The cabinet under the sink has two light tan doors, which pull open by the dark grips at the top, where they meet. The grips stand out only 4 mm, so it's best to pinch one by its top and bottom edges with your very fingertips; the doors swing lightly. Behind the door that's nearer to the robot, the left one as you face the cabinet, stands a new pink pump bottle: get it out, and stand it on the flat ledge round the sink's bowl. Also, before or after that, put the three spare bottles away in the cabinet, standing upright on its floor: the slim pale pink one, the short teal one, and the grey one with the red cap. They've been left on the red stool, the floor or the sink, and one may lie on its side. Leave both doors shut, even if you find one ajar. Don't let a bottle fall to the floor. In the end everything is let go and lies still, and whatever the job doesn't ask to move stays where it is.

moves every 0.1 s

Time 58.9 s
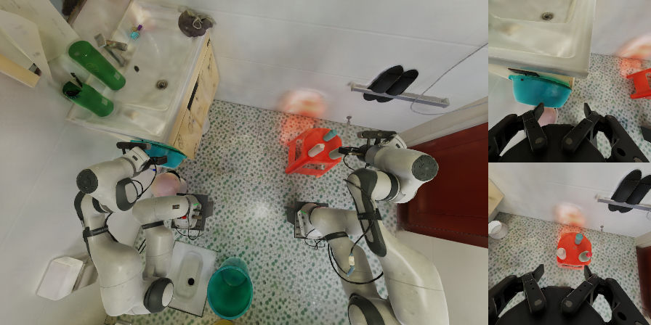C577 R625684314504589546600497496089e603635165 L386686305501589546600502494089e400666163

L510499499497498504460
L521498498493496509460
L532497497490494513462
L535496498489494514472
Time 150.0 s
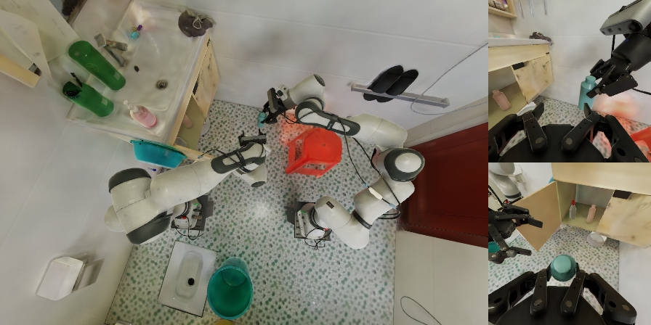C577 R519709368435576492487500599051e647654289 L505706351492537592600500509089e422611249

R483495503
R484495501
R486495501499499499490
R480493501
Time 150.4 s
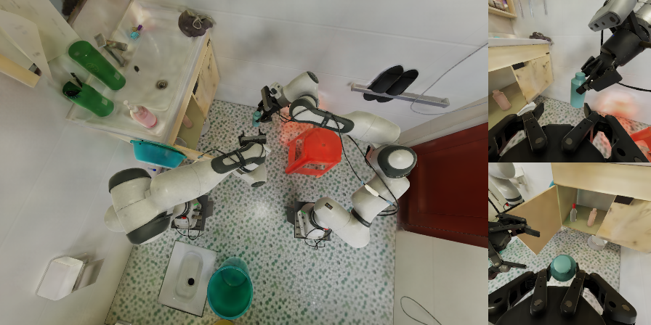C577 R510706369435575490485500599051e641654292 L505706351492537592600500509089e422611249

R486496502500498499490
R492498502
R495498500
R491496500
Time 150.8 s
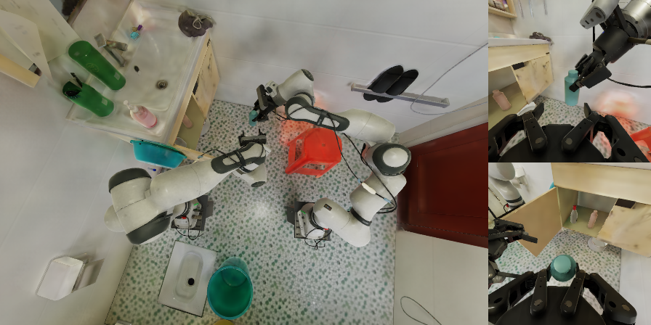C577 R506705369436576489483500599051e637654294 L505706351492537592600500509089e422611249

R491497500500499500490
R494498501
R495499501
R494498501
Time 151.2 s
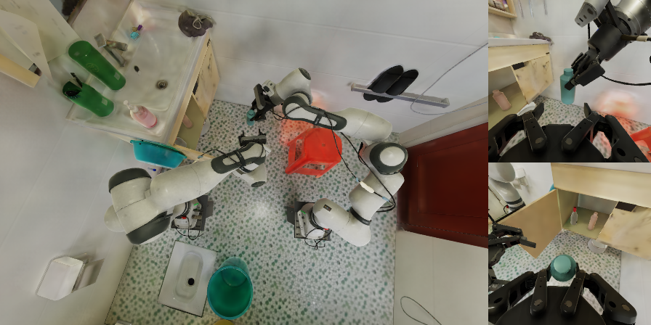C577 R502704370435575489482499598051e634654296 L505706351492537592600500509089e422611249

R494498500499499499490
R498499500
hold
hold
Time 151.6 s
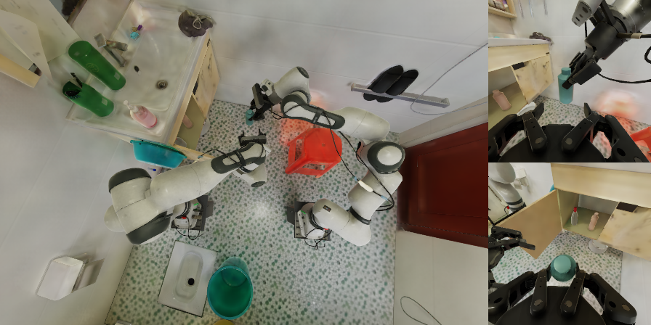C577 R501704370436576488482500598051e632654296 L505706351492537592600500509089e423611249

hold
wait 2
L499505512
L498510525500500501500
L498513534
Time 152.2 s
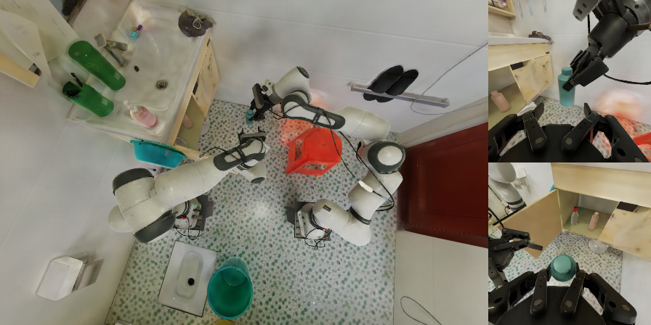C577 R501704370436576488482500598051e632654296 L503709358491538592600501509089e426612249

L500511530501500501500
L500506519
L500505516
L500505514
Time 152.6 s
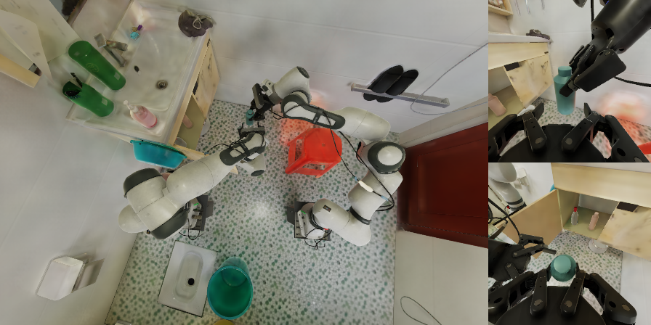C577 R501704370436576488482500598051e632654296 L503712366490537592600502510089e433615250

L499505515
L501504511
L501502508
L500502508
